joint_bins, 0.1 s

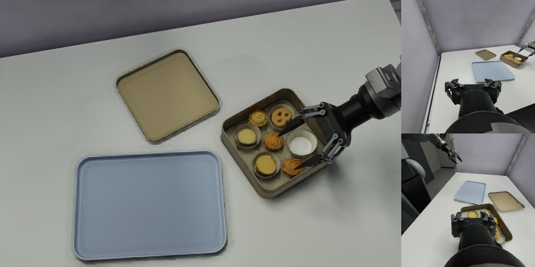R joints -29 49 -8 70 12 2 -86, 470 -163 105, -11 77 -63, 99 15 1, 73. L joints 129 -72 -74 -136 -28 32 31, 296 346 164, 78 -20 -60, -25 -97 1, 102. Camera 142 79 1005, 40 -8 -91, -20 -98 0

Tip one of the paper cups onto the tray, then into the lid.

158 135 79 107 153 151 128 181 128 128 128 128 128 128 128 255
